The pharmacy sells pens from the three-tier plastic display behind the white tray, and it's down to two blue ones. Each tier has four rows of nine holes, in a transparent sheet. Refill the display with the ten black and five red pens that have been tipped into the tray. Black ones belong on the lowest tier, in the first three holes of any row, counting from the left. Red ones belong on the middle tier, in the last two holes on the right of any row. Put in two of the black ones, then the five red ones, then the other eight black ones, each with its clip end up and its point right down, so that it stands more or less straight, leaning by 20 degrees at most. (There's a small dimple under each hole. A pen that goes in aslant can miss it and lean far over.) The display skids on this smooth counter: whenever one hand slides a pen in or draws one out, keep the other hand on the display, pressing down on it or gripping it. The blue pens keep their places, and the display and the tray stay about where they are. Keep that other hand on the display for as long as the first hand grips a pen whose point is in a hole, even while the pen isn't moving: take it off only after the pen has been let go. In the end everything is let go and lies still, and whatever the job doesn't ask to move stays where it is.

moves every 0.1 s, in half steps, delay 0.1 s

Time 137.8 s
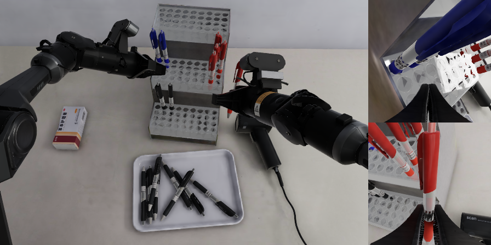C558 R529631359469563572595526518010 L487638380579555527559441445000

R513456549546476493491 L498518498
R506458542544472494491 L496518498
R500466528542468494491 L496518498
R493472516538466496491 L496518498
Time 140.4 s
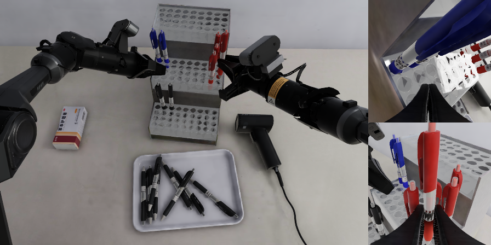C558 R521622372435526572574501567010 L487638380579555527559441445000

L496518498
L498518498
L498518498
L498518498
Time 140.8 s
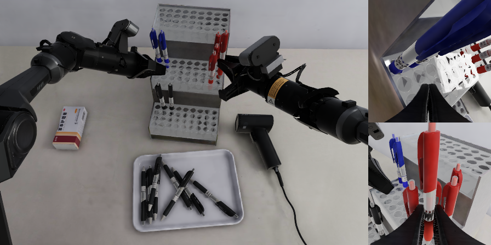C558 R521622372435526572574501567010 L487638380579555527559441445000

L496518498
L496518498
L496518498
R500508500 L496518498
R500516498498500500491 L498518498
R500524498 L498518498
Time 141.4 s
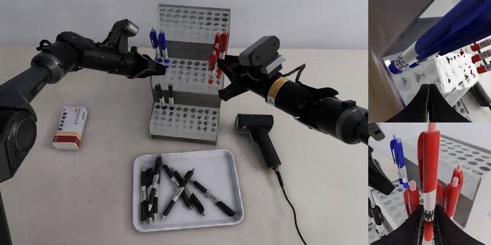C558 R521622372435525572574501567010 L487638380579555527559441445000

R500532496 L496518498
R500540496 L496518498
R502544496 L496518498
R502544496 L498518498
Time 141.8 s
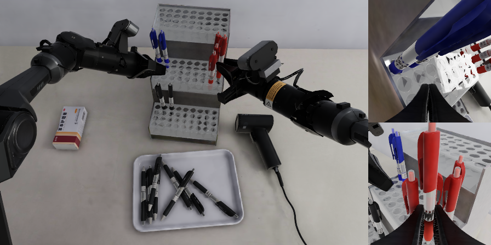C558 R521626372435525571574501567010 L487638380579555527559441445000

R502540496 L498518498
R502534496 L496518498
R504528496 L496518498
R504526496 L496518498
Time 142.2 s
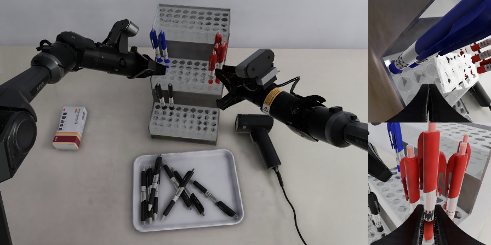C558 R520630372435525571574501567010 L487638380579555527559441445000

R504526496 L498518498
R504528496 L498518498
R504528496 L496518498
R502522494 L496518498
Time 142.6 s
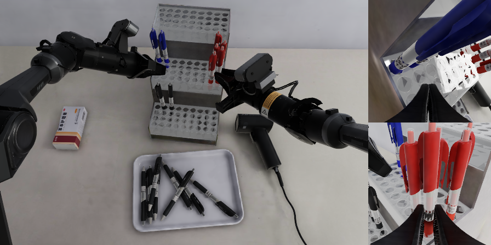C558 R520634372434525571574501568010 L487638380579555527559441445000

R504514494 L496518498
R504510494 L498518498
R504510496 L498518498
R504510496 L496518498
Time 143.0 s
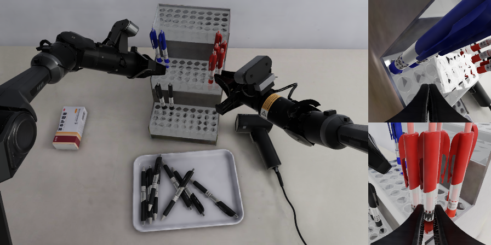C558 R520635372434525571574501568010 L487638380579555527559441445000

R504510496 L496518498
R502508496 L496518498
R502506496 L498518498
L498518498
L498518498
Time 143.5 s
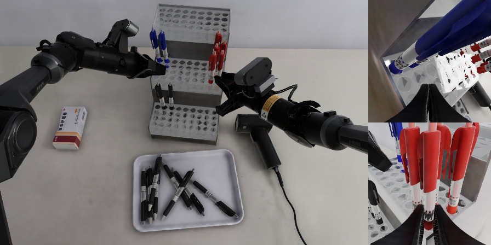C558 R520635371434526571574501568010 L487638380579555527559441445000

L496518498
L496518498
L496518498
L496518498
R500502498500500500514 L498518498
R500502500500500500509 L498518498
R500500500500500500505 L498518498
R500496504 L496518498
R500496504 L496518498
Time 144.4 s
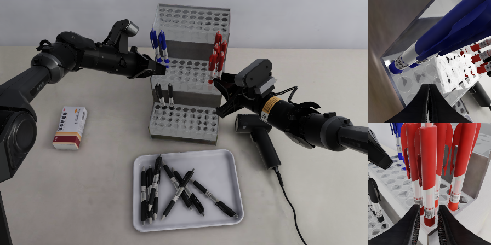C558 R520636371434526571574502568019 L487638380579555527559441445000

R500496502 L496518498
R510494491 L498518498
R521494481 L498518498
R534492466 L498518498
R542488458504498496500 L496518498
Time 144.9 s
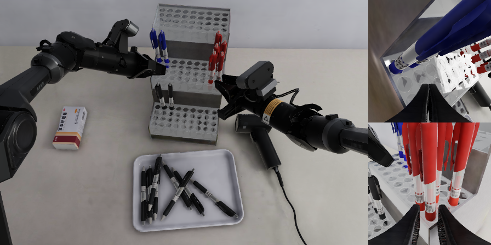C558 R523637368435526571574503567019 L487638380579555527559441445000

R530490456509492487500 L496518498
R518494457515488481500 L496518498
R502502460521482473500 L498504498
R494506464524478467500 L498490500500500500500
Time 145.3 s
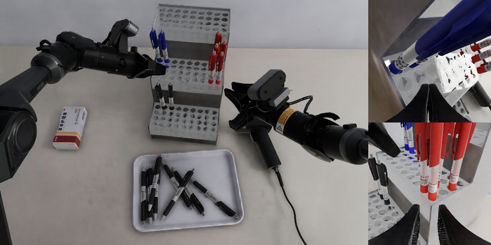C558 R526636361433528569570494571019 L487638380579555527559441445000

R490510467526476464500 L500482500
R490510467526474464500 L500476500
R490514467526474466500 L492462500
R490514468526474466500 L484448501
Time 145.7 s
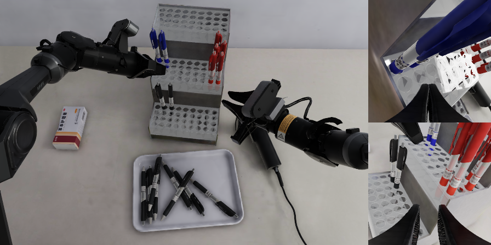C558 R524639356429532563556471578019 L487638380578556527560442446000

R483524481526474466500 L458438504
R480534493526472466500 L436428506
R470548506524470469491 L435428486498500500514
R465556516524468469491 L448434465492502504507
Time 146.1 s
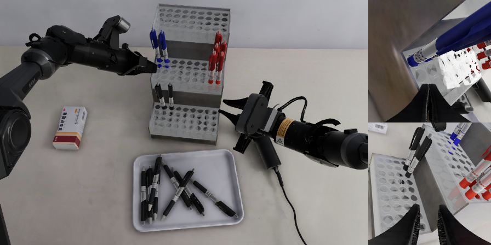C558 R522643354426536557540454580016 L479637381577558526562442448002

R467554516523472473486 L478440435488502509510
R467550512521474477490 L499446416485502513506
R470544510519476479500 L511450411483500513500
R480528505511484487500 L517456409483500515508
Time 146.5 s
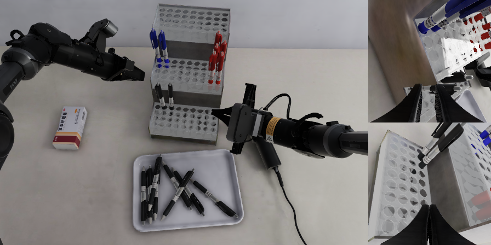C558 R517652357424541550520441578000 L473636372571567520568442455013

R488512503506490494500 L519462407485500515508
R494502500 L519466405485500517500
R494498500 L515462439493500510500
R496498500 L519468445495502510500
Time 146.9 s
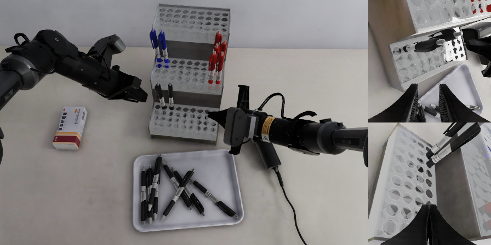C558 R516655357423542548513437577000 L475638356562578510575445463021

R496498500 L527478438493504512500
L532486426489506517500
L525478449495504510500
L523480451497504512500
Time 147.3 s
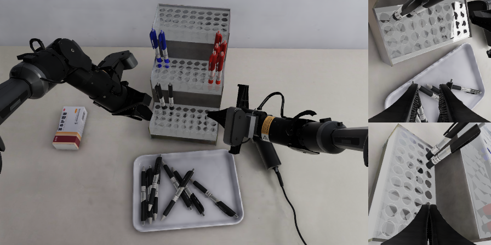C558 R516654357423542547512437577000 L478642346555584502578449464021

L525484443495504514500
L528492432493504518500
L528496426495506522500
L524496427497506524500
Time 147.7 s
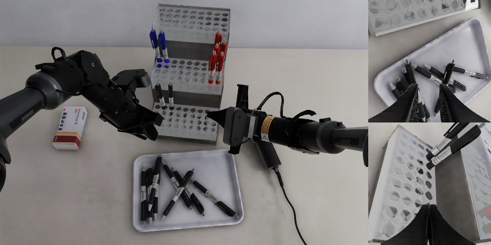C558 R515654357423542547512437577000 L481647334542590492583458464021

L518494435499506524500
L521500439499506524500
L525506443501508526500
L525500454503508522500
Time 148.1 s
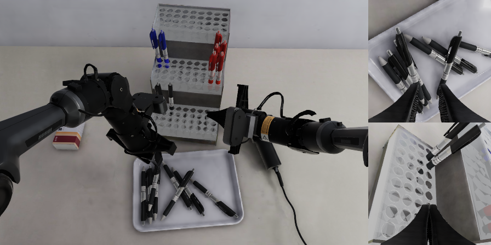C558 R515654357423542547512437577000 L483652323527595486587470460021

L530506460505508522500
L532512464507510522500
L532514468507508520500
L525502481507504512500
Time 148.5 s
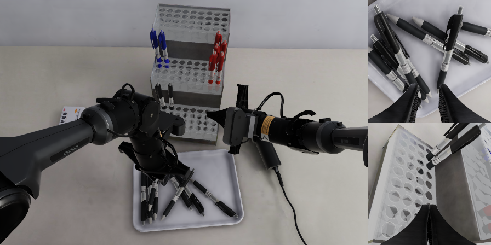C558 R515654357423542547512437577000 L487659314508599485586486452021

L523496487507502510500
L523492487506504508500
L521492489508504506500
L524488493508504504500
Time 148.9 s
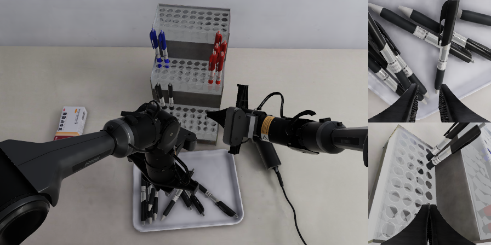C558 R515654357423542547512437577000 L489662310499599486585493448021

L522484497508500502500
L520484497508500502500
L522482497508500502500
L524484497508500502500
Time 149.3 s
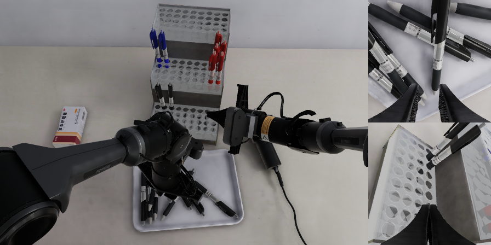C558 R515654357423542547512437577000 L490665308494599488584498445021

L522482499506500500500
L520476505506498496500
L519472509506496494500
L519470509506496494500
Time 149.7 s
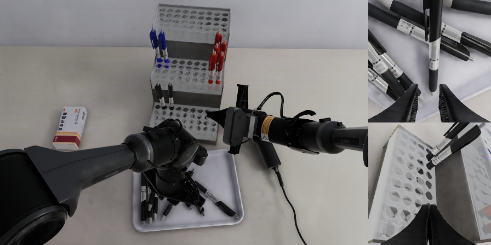C558 R515654357423542547512437577000 L490666307491599488583501444021

L519470509506496494500
L519470509506496494500
L514474507506496494500
L508480504
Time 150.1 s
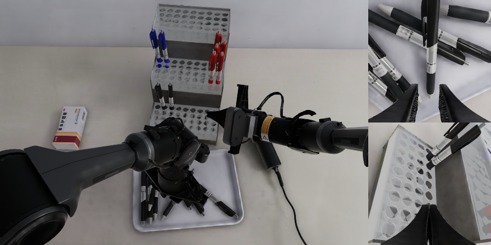C558 R515654357423542547512437577000 L492665308493599490583500445021

L504486500
L500492498
L498496498
hold
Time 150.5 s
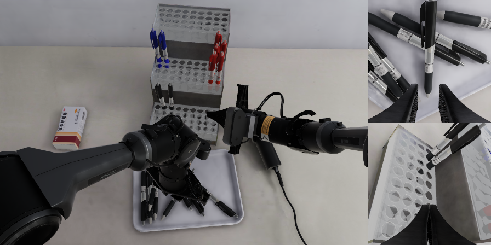C558 R515654357423542547512437577000 L493663309495600492584500446021

hold
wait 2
R498514500 L500520502
R498528502 L502538504502500498500
R498532502 L502552504
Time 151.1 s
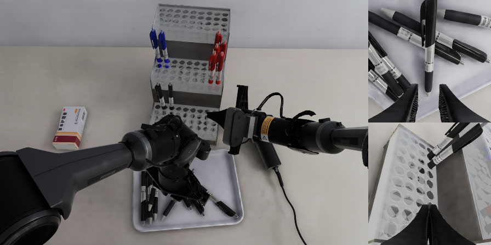C558 R515657357423543546512438578000 L493663308495599492584500446021

R496524502 L500560502
R496514502 L500554500
R496510502 L500548498
R498510502 L500540498
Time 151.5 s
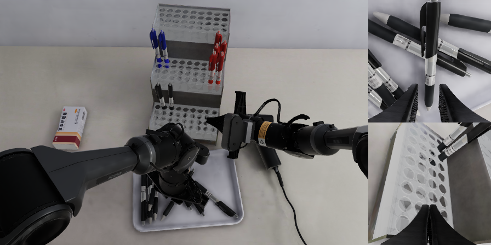C558 R515661357423543546512438577000 L493670309495600492584500446021

R498516502 L500536496
R500520500 L500528496
R502526500 L500522496
R504526498 L498518496
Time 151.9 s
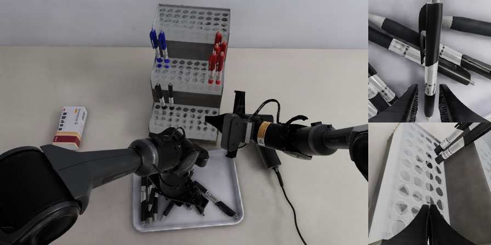C558 R514661358421540547513436576000 L493673309495600493584500446021

R506526496 L498516496
R506528496496502496500 L498514496
R506528496496502494500 L500512496
R508528496496502494500 L500506498
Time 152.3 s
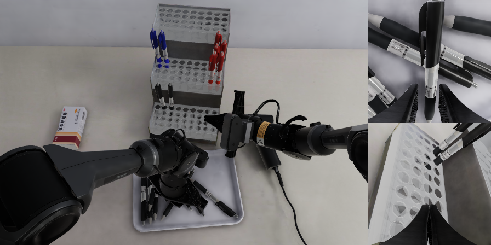C558 R514660358421539547513435575000 L492674309495600492584500446021

R508528494496502494500
R508526494494502494500 L500500500500500500479
R508526494494502494500 L500500500500500500479
R508526494494502496500 L500500500500500500491
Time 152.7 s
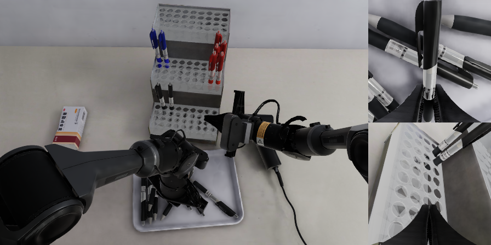C558 R514660358421539548513434574000 L492675309495600492584500446009

R506524494494502496500 L500500500500500500491
R506522494494502496500 L500500500500500500491
R506522494494502496500 L500484500
R506522494494502496500 L500472498
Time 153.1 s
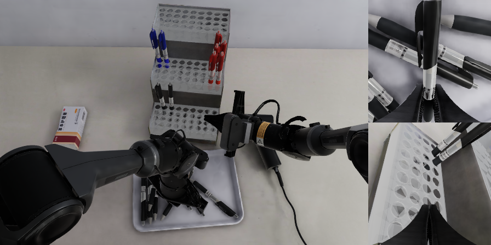C558 R514660358421538548514435574000 L492675309495600492584500446010

R506522494494502496500 L500470500
R506522492494500494500 L502464500
R506522492494500494500 L502462502
R506522492494500494500 L502462502
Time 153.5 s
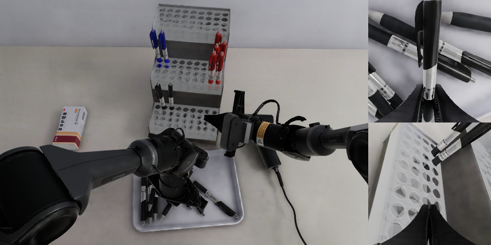C558 R514660359421538548514435574000 L492672308495600492584500446010

R506520494496502496500 L502464504
R506520494496502496500 L502466504
R506520494496500494500 L502466504
R506520494496500496500 L502466504
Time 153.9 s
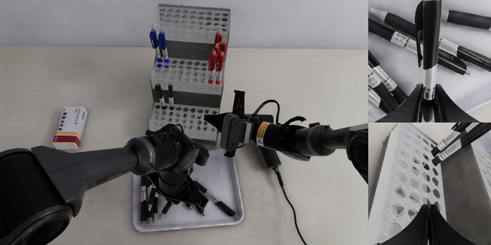C558 R514660359421538548514434574000 L492669308495600492584500445010

R506520494494500496500 L500470504
R506520494494500496500 L500476504
R504520492494500496500 L500482504
R504520494494500496500 L500484504
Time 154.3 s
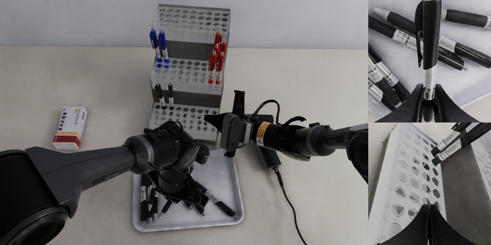C558 R514660359421538548514434574000 L492667308495600491584500445010

R506520494494500496500 L500484504
R506520494494502496500 L500484504
R504520494494500496500 L500486504
R506520494494500496500 L500492504
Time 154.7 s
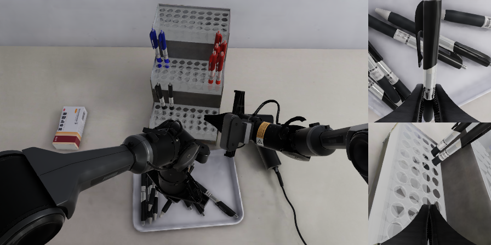C558 R514660359421538548514434574000 L493665308496600492584499445010

R506520494494500496500 L500496502
R506520494494500496500
R504520494494500496500
R504520494494500496500
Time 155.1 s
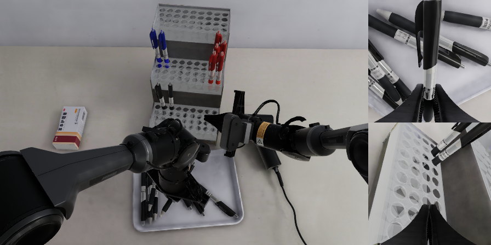C558 R514660359421538548514434574000 L493665308496600492584499446010

R504520494494500496500
R506520494494500496500
R506520494494500496500 L485496527512496493491
R504520494494500496500 L471490552523490485491
R504520492494500496500 L471494550521490487491
R504520494494500496500 L467492560527490482491
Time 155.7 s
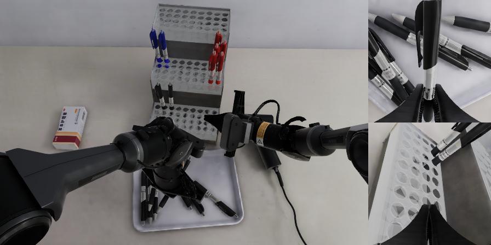C558 R514660359421538548514435574000 L490663312499600498585500448010

R506520494494500496500 L462490564531488482491
R506520494494500496500 L469492552525492485491
R504520494494500496500 L465488554527492484491
R504520494494500496500 L457484556531490482491
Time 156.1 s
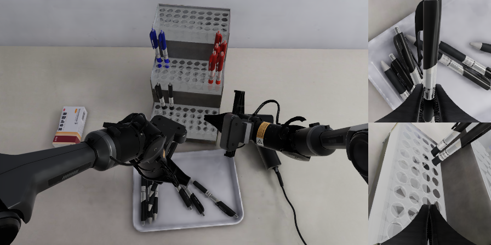C558 R514660359421538548514435574000 L485661320507599512588499453010

R504520494494500496500 L465486546525494487491
R506520494494500496500 L463484550529494486491
R506520494494500496500 L459480554535494484491
R504520494494500496500 L460480570541496482491
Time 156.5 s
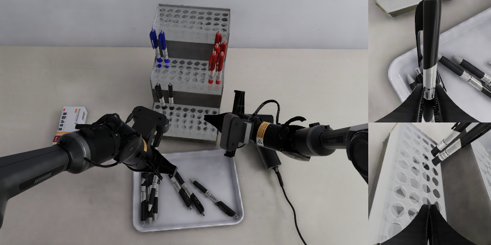C558 R514660359421538548514435574000 L478658328514595527591499458010

R504520492496500496500 L468482580545498481491
R504520492496500496500 L479482581547502481491
R506520494496500496500 L485480581547504481491
R506520494494500494500 L486474575547506481491
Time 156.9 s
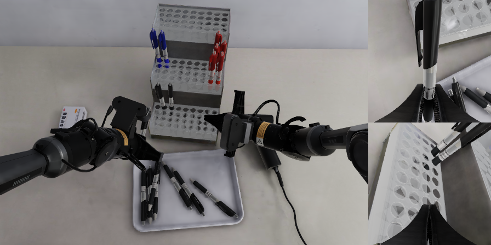C558 R514660359421538548514435574000 L472655341524583551591499459010

R506520492494500494500 L486472571547506481491
R504520494494500496500 L488472563545508481491
R506520494494500496500 L491474555543508482491
R506520494494500496500 L503474548543510480491
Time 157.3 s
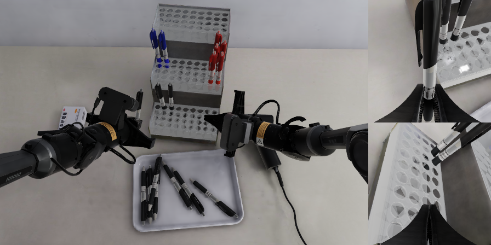C558 R514660359421538548514435574000 L470650352533564569590501456010

R506520494494500496500 L510476543541512480491
R506520494494500496500 L520476537541516480491
R504520494494500496500 L524476533541520480491
R504520492494500496500 L528480528537518480491
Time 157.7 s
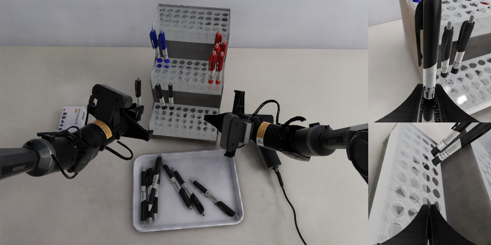C558 R514660359421538548514435574000 L473646359545544578586500450010

R504520492494500496500 L527482525533518480491
R506520494496500496500 L526492529523512485491
R506520494496500496500 L524496533515506489491
R504520494496500496500 L520500531512502493491
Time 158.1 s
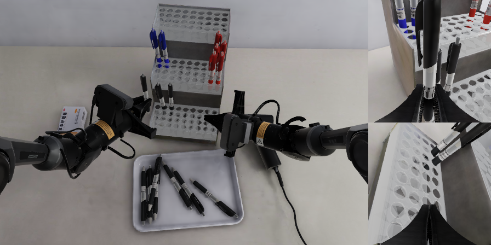C558 R514660359421538548514435574000 L477645363554530578582499443010

R504520492496500494500 L515502525508502496491
R504520492496500494500 L513502521506500498491
R506520494494500494500 L513502519
R506520494496500494500 L513502517
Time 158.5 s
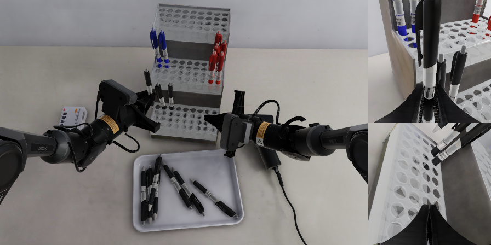C558 R514660359421538548514435574000 L479645367555527579582500443010

R506520494494500496500 L511506517
R506520494494500496500 L511508515
R506520494496500496500 L509508514
R506520494496500496500 L504508508
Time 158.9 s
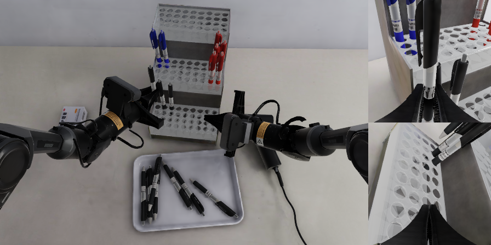C558 R514660359421538548514435574000 L481644369555526579582500443010

R504520494496500496500 L500508504
R504520492496500494500 L500508504
R504520492496500494500 L500508504
R506520494496500494500 L498508504
